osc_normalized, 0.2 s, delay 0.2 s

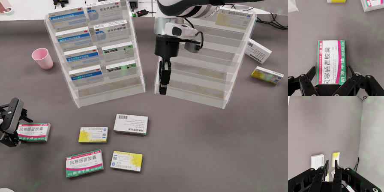R 349 -40 219, -64 9 -76, -76 1 65, 20. L 285 507 15, 1 -26 -96, -100 -1 0, 89. Camera -23 2 799, 52 3 -86, 0 -100 -4

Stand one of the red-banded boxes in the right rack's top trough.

[0.000, 0.000, 0.000, 0.000, 0.000, 0.000, -0.12, -0.003, 0.002, 0.000, 0.000, 0.000, 0.000, -0.54]
